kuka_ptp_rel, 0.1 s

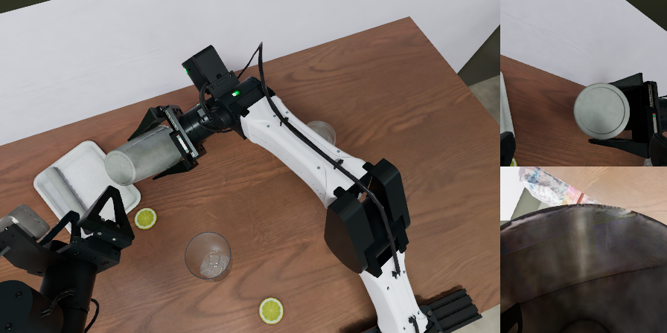R joints 19 132 120 -40 -67 103, 460 65 233, -6 95 -32, -87 -20 -45, 76. L joints -15 61 49 -4 2 -34, 362 152 313, 92 -27 -27, -9 -84 54, 90. Camera 155 -14 760, 38 -14 -91, -37 -93 0

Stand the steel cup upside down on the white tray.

R: PTP_REL {A1 -0.06, A2 0.02, A3 0.05, A4 -0.15, A5 -0.04, A6 -0.12}
R: GRIP(69.8)
L: PTP_REL {A1 -0.99, A2 0.78, A3 -0.59, A4 1.97, A5 -1.19, A6 -0.35}
L: GRIP(90.7)
